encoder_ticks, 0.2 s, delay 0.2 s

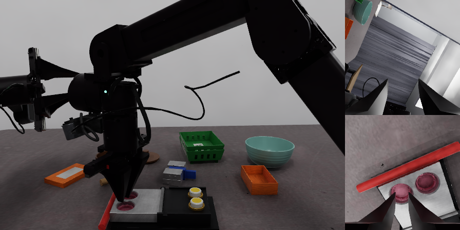R joints 55 130 112 -71 1 -5, 260 55 52, 1 0 -100, 86 -50 1, 16. L joints 3 110 55 81 81 -143, 394 156 226, 19 -98 7, 44 15 88, 38. Camera -224 4 307, 97 -7 -23, -7 -100 0
2669,3526,3323,1237,2062,1988,16,2078,3295,2672,2973,2974,425,38

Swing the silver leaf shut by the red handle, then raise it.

2669,3520,3354,1192,2060,1994,28,2078,3295,2672,2973,2974,425,39
